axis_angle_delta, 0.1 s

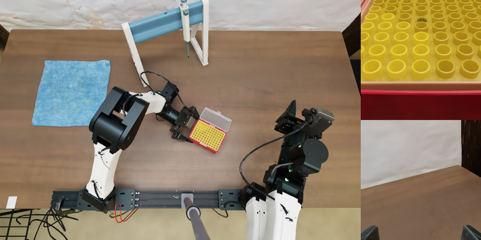R 270 -372 239, 91 -41 -10, -42 -91 -6, 57. L 257 -74 12, -44 -83 -35, -88 47 0, 95. Camera 61 -5 788, 30 -1 -95, 0 -100 1

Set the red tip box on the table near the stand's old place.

right position: -0.2 -0.1 -1.7; rotation: -0.47 0.88 -0.02 4.5; gripper: 5.8
left position: -0.4 0.1 0.1; rotation: 0.82 0.58 0.04 1.0; gripper: 5.5
